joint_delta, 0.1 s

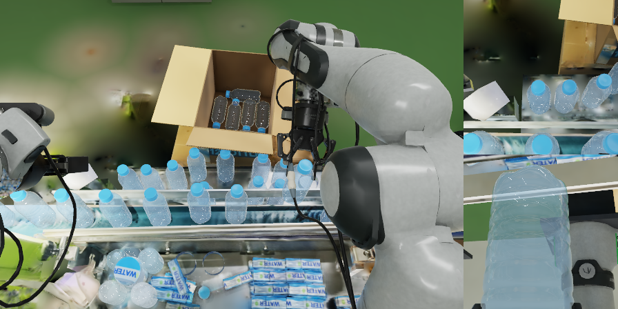R joints -2 25 3 -96 9 64 9, 399 -202 339, -83 14 -54, -16 -99 -1, 58. L joints 3 -65 6 -158 3 123 6, 349 296 507, 50 0 -87, -1 -100 0, 89. Camera 49 -30 1068, 49 -1 -87, -1 -100 0

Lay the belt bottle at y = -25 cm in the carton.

R504507506564507531508460
